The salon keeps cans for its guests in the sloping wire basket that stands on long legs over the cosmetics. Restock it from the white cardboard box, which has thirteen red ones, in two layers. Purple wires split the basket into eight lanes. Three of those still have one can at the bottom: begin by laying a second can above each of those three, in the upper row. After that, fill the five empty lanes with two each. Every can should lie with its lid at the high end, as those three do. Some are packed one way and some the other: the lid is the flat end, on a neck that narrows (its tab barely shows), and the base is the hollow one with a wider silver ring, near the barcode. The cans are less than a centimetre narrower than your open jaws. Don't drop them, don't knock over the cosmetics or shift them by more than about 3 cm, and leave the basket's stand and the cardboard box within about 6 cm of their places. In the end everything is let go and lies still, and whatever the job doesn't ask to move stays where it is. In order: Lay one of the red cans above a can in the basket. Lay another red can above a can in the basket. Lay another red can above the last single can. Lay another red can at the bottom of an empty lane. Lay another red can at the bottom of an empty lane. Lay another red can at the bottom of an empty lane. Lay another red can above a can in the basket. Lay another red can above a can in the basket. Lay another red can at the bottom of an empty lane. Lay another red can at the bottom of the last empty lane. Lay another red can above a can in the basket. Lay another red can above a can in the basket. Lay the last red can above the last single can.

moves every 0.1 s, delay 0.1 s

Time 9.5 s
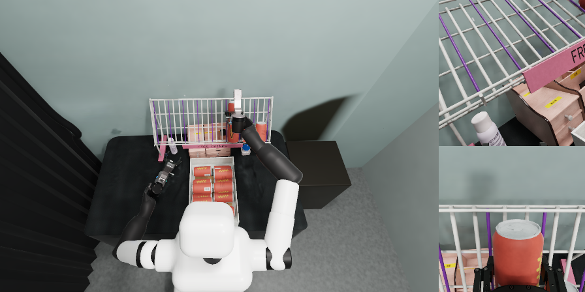C557 R517741465499559581600501501064e562702345 L427800429529511595586541469072e391773290

R499505501500500500508
R499506499
R499499490
R500493481
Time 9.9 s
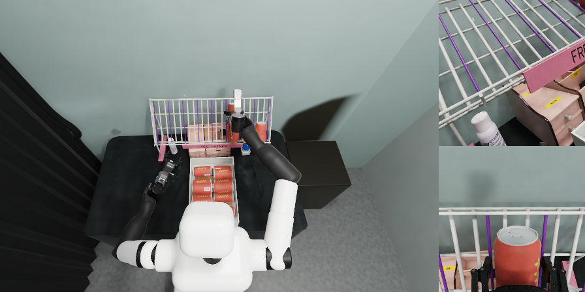C557 R517741465499558581600501501072e562702345 L427800429529511595586541469072e391773290

R499494476498496499500
R497502473496492497500
R497510471494490494500
R496515470493488493500
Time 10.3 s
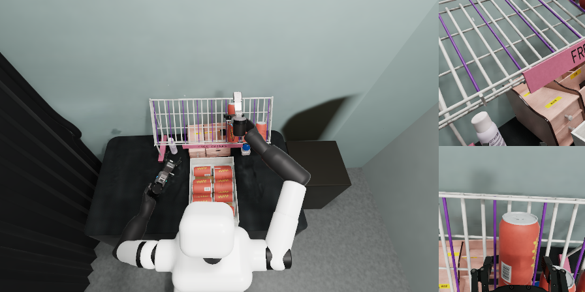C557 R516739455495562578599496509072e570699341 L427800429529511595586541469072e391773290

R496519470492486493500e518504493
R497521470492485492500e517505494
R495524468492485493500
R495526468492485492500
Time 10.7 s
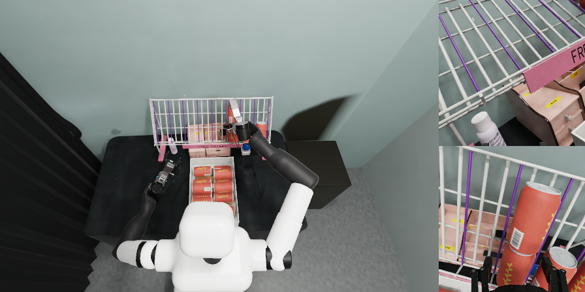C557 R514746443486571569594488531072e576699338 L427800429529511595586541469072e391773290

R498518480495491494500
R497518480494491494500
R496523473492486493500
R498518479494490495500
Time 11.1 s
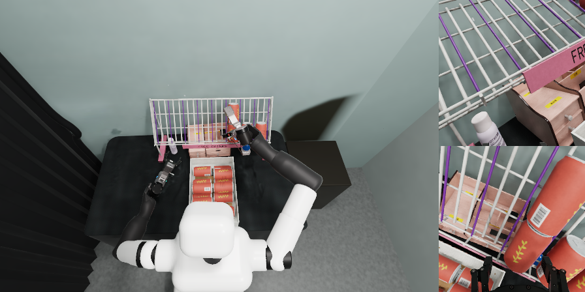C557 R511752433481578560586483549072e579698337 L427800429529511595586541469072e391773290

R499519480495491494500
R496523473493487492500
R498521478494491494500
R499519479494491495500
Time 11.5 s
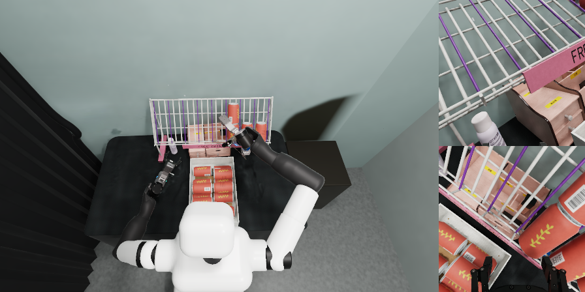C557 R510759426480583552577480561072e580697336 L427800429529511595586541469072e391773290

R497524472493487493500e498490498
R498520478494490494500e496488498
R498519479494490494500
R496523473493487493500
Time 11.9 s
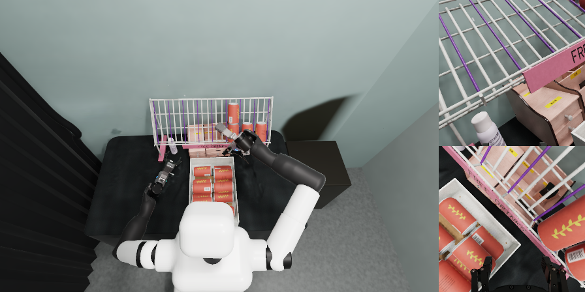C557 R509765417479588542565480574072e579694335 L427800429529511595586541469072e391773290

R498521477494490494500
R498521477494490494500e491489501
R497524472493488492500e487486501
R498519478495490493500
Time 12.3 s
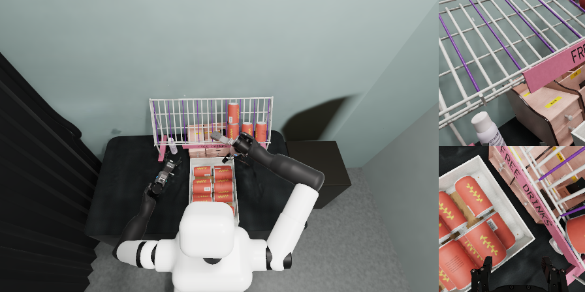C557 R507773408481593531549482585072e577692335 L427800429529511595586541469072e391773290

R498519478495490494500
R497524472493487492500
R497521476494490494500
R498520477494490494500
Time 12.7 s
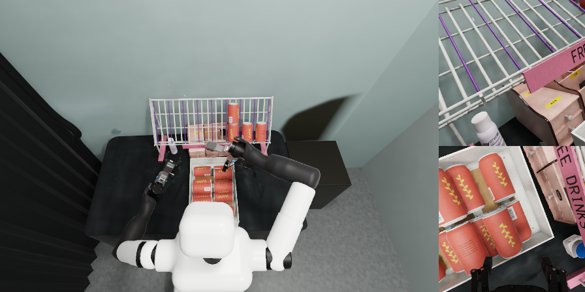C557 R505780399484596522534484593072e572689337 L427800429529511595586541469072e391773290

R498523473493488492500e482493504
R497520477494490494500e484494504
R499518479495491494500
R500519477494490493500
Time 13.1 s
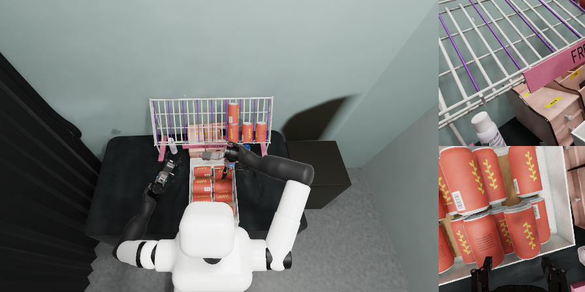C557 R503787391490599513519489598072e567687338 L427800429529511595586541469072e391773290

R498520476494490494500
R500513486496495496500
R501511487496496497500
R500512487497495497500e497508504
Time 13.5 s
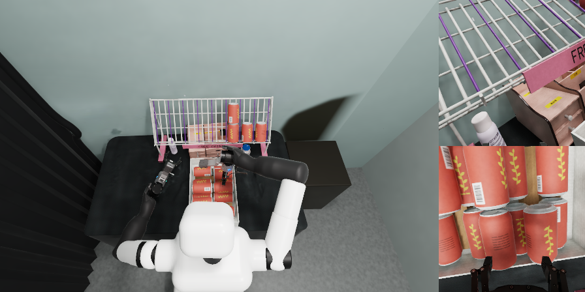C557 R502791385494600507508494599072e563688340 L427800429529511595586541469072e391773290

R500512488497495496500e497510505
R499511487496496497500
R500509490497497498500
R500508491497497498500
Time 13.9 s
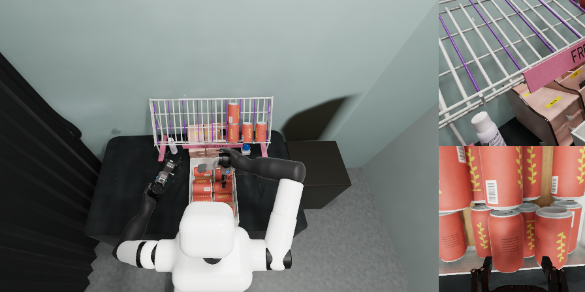C557 R501794382497600504501496600072e562689341 L427800429529511595586541469072e391773290

R501508491497497498500
R501508492498498498500
R501507493498498498500
R501506494
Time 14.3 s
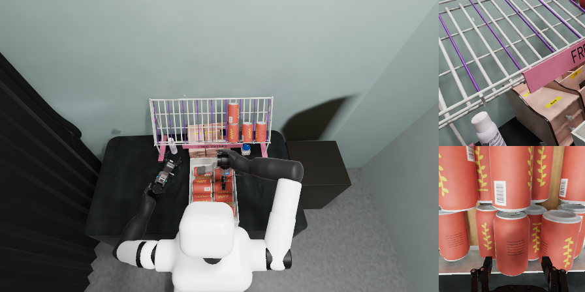C557 R501796380499600502497498600072e560690341 L427800429529511595586541469072e391773290

R502504496e502506502
R502504497e503506502
R501503496
R502503497
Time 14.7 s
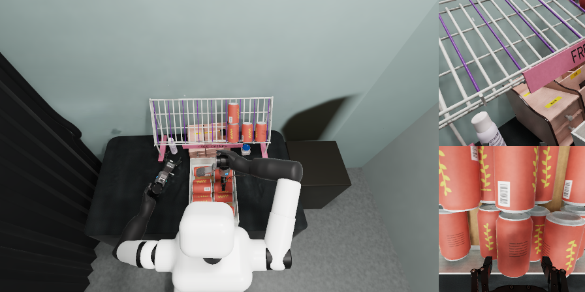C557 R501797379499600501496499600072e560691342 L427800429529511595586541469072e391773290

R502502498
hold
hold
hold
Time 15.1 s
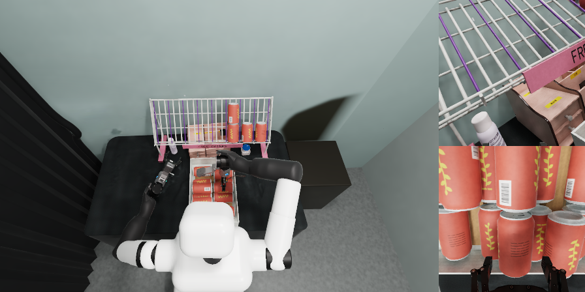C557 R501797378500600500497500600072e560691342 L427800429529511595586541469072e391773290

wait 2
R500511500
R501523500
R501531500
R500533500
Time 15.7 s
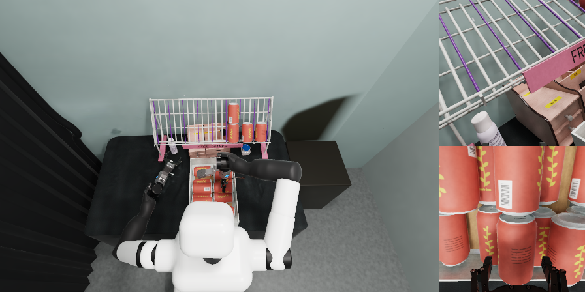C557 R502805378500600500497500600072e560696343 L427800429529511595586541469072e391773290

R500525500e501522505
R500516500e503517503
R499507500500501501479
R500503501500501500479
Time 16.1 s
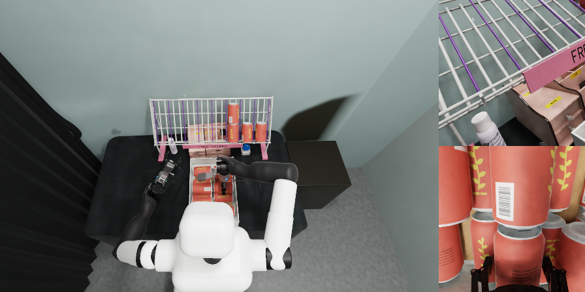C557 R501812378500600500496500600068e560702345 L427800429529511595586541469072e391773290

R500501501500501500486
R500501500500500500489
R500492500500500500489
R500483500500500500489
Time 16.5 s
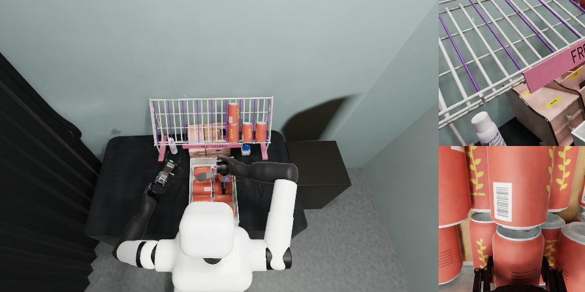C557 R502812378500600500497500600063e562701344 L427800429529511595586541469072e391773290

R502470507503507504490
R504463515507514507490
R507460522509516509490
R507461524509516510490
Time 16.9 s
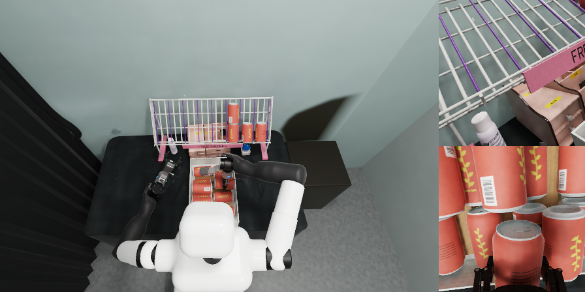C557 R504801382495600506510494599063e568698342 L427800429529511595586541469072e391773290

R511461529508516509490
R512461532508516509490e523490486
R512460536509516509490e520489486
R514459538509516509490
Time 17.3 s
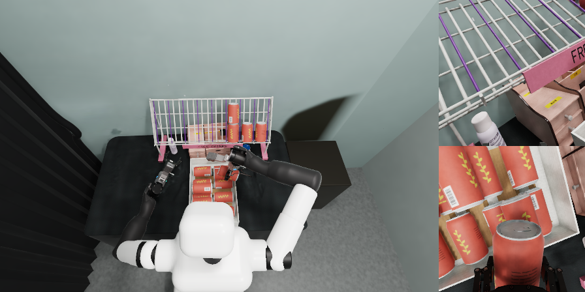C557 R509785395485596522537485592063e580697335 L427800429529511595586541469072e391773290

R515460538509516510490
R516459540509517509490
R516460540509517509490e508491491
R515459541509516509490e505490492
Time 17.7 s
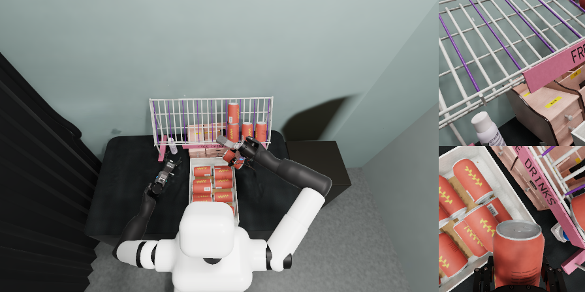C557 R516770409480591537560481578063e586696331 L427800429529511595586541469072e391773290

R518459542509517509490
R517459542509517510490
R516460541509516509490
R516460540509516509490
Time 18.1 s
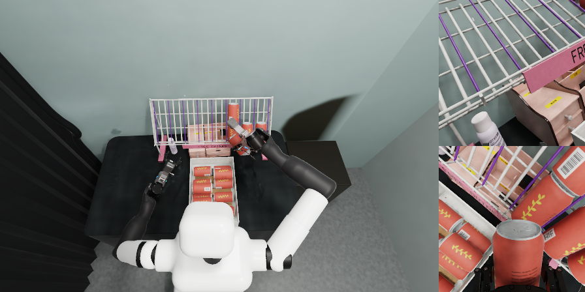C557 R523757423480584550577481561063e587694330 L427800429529511595586541469072e391773290

R515461539509517509490
R514462538509517509490
R513464536509516509490
R513465535509516509490
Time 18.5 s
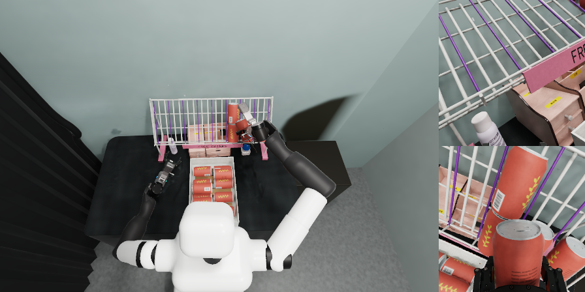C557 R531742440486574566593486535063e586694331 L427800429529511595586541469072e391773290

R512468532509516510490
R510470529509516510490
R509476523509516509490
R506479519509516509490
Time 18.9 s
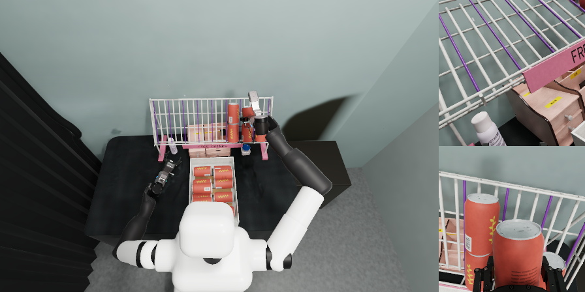C557 R537732450493565576599494514063e583694332 L427800429529511595586541469072e391773290

R502488510505509505490
R498494504
R499496502
R499495501
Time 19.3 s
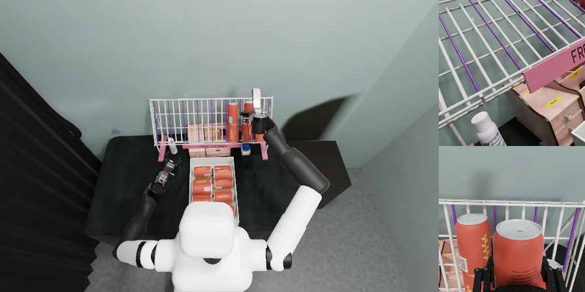C557 R538729453498560580600499503063e582695334 L427800429529511595586541469072e391773290

R499495501
R499495501
R499496501
R500497501
R500498501
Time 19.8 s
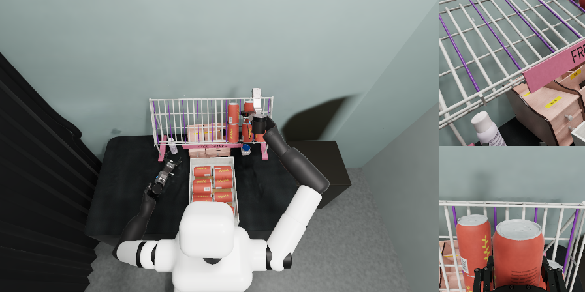C557 R538728454498560580600500503063e582695334 L427800429529511595586541469072e391773290

hold
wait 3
R499509508
R498519515501501501490
R499530519
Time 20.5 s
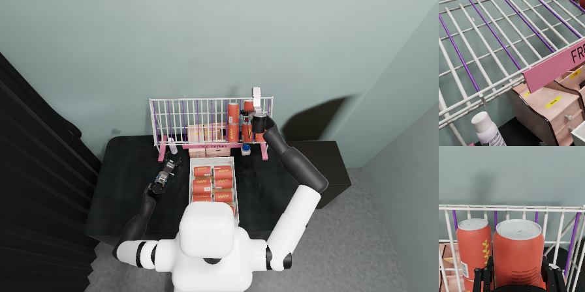C557 R537730457498558581600501502063e580696335 L427800429529511595586541469072e391773290

R500533522
R500524516
R501519511 L502499496498501501500
R500517512 L505499492496502503500
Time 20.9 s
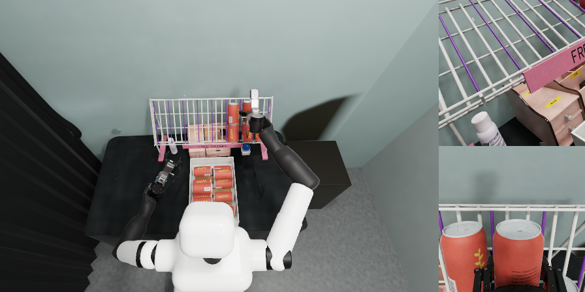C557 R537739464498559581600501502063e575700339 L427800429529513595586541468072e390773290

R501514508499501500514 L508498488495504505500
R501509504499501500510 L509498485494504505500
R501505501500500500508 L510497483492505506500
R500506499 L512497481491505506500
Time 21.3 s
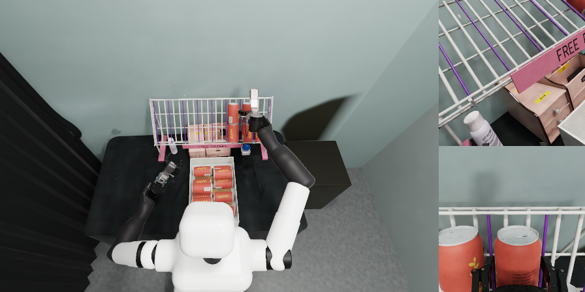C557 R537741467498558582600501501071e573701340 L430800423533524591580544460072e385769287

R501500489 L512495480492505507500
R502494481 L513496479492506507500
R500495476497497498500 L513496479491506507500
R496501474496493496500 L513496478490506507500
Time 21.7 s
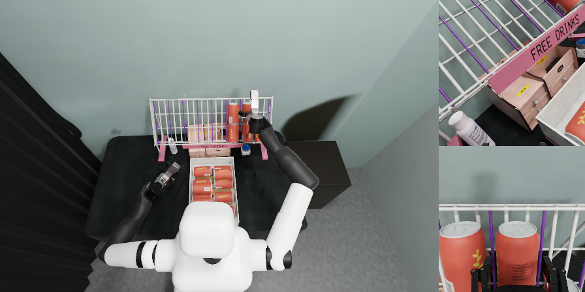C557 R537739462498558581600500502072e576700338 L434798416536537586573546450072e380764285

R495508472494490494500e518501491 L515495478490507508500
R494513471493488493500e516502491 L514494479491507508500
R491517472493487493500 L514494479491507508500
R492520472492486491500 L514495478490506508500
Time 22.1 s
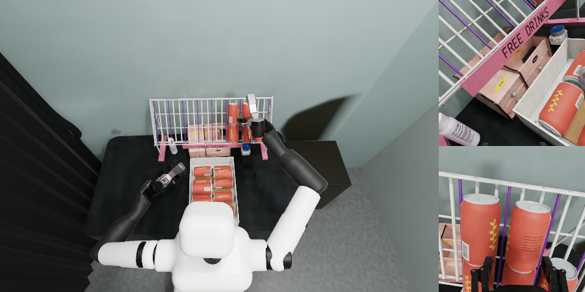C557 R533741450490565575598492520072e583699334 L440798405538555574561545435072e375757287

R491523472492485490500 L515494478491506508500
R491524473492485490500 L516493478491507508500
R490526472491484491500 L515494478490507508500
R490527473491484491500 L515493480491507508500
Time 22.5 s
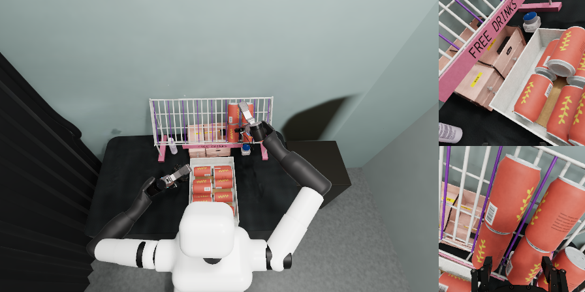C557 R527749440483575564589483543072e584697333 L445797395536570561550541423072e373752291

R490528474491485490500 L515494480491506508500
R489529473491485490500 L515495479491506508500
R486530473491484491500 L516495479491507508500
R488531474491484491500 L516495480491507508500
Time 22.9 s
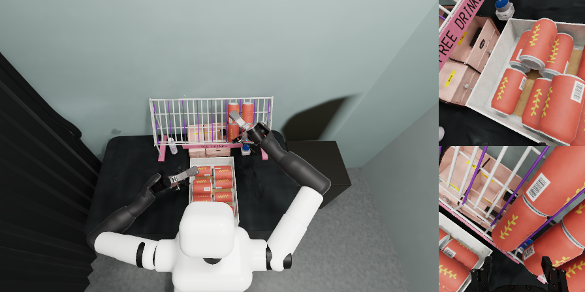C557 R523757431480583553576479561072e583695333 L449796387532581549540535415072e373748298

R494520484494491494500 L511495490496504504500
R494520484494491494500 L511497490496504504500
R490526478492487491500e484489505 L514500481492505507500
R494520484494491494500e487490504 L512497488495504504500
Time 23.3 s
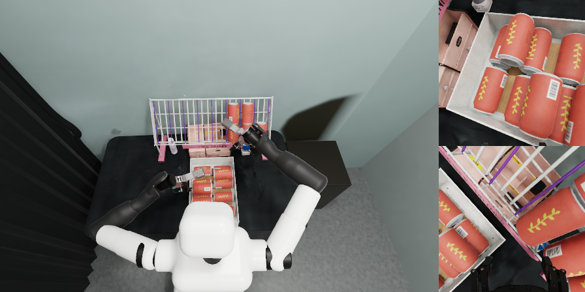C557 R517767422480590538559480578072e579693335 L455796379526590536530528409072e374745306

R495518486495491494500 L512497489496504504500
R493525482493487492500 L513501482492505507500
R493521485495491494500 L511499489495504505500
R495521486495492494500 L509498491496502506500e502438532
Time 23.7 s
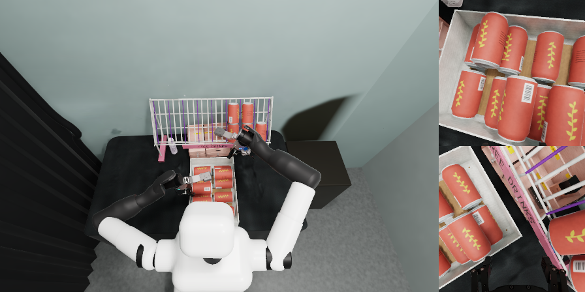C557 R513773417482594530545481587072e572691337 L460795372524593526522521405072e377737315

R492527481492487492500 L510500485493503509500e511426538
R493522485494491494500 L503499490495503509500e511442529
R495522487495492494500 L503498492496504510500e517452526
R492527482492487492500 L510500486494505509500
